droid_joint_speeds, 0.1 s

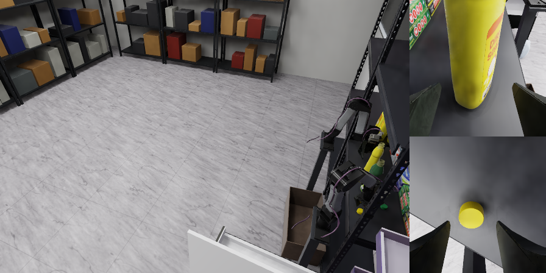R joints 43 80 44 -32 2 2, 197 -223 35, 29 23 -93, 64 -76 2, 56. L joints -13 102 20 81 75 0, 243 175 98, 3 -100 0, -100 -3 2, 87. Camera -277 -1420 1267, -31 73 -61, 92 39 0

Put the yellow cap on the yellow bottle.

[-0.02, 0.09, -0.15, 0.25, -0.01, -0.02, 0.35, -0.41, 0.09, 0.15, -0.04, -0.40, -0.02, 0.00]
